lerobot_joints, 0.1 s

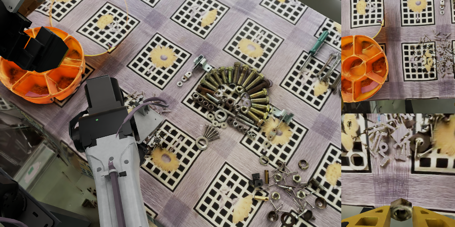R joints 54 112 88 -58 0 53, 234 94 83, 8 11 -99, 3 -99 -11, 16. L joints 12 76 98 -85 6 12, 269 272 311, 47 0 -88, -2 -100 -1, 94. Camera 154 -91 749, 29 23 -93, 61 -79 0
{"right_j1.pos": 54.0, "right_j2.pos": 111.8, "right_j3.pos": 87.8, "right_j4.pos": -58.3, "right_j5.pos": 0.3, "right_j6.pos": 52.6, "right_grip.pos": 18, "left_j1.pos": 11.8, "left_j2.pos": 75.9, "left_j3.pos": 98.1, "left_j4.pos": -84.8, "left_j5.pos": 5.8, "left_j6.pos": 12.2, "left_grip.pos": 100}

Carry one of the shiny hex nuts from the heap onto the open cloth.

{"right_j1.pos": 54.2, "right_j2.pos": 117.9, "right_j3.pos": 85.8, "right_j4.pos": -56.7, "right_j5.pos": 0.1, "right_j6.pos": 53.0, "right_grip.pos": 12, "left_j1.pos": 11.8, "left_j2.pos": 75.9, "left_j3.pos": 98.1, "left_j4.pos": -84.8, "left_j5.pos": 5.8, "left_j6.pos": 12.2, "left_grip.pos": 100}
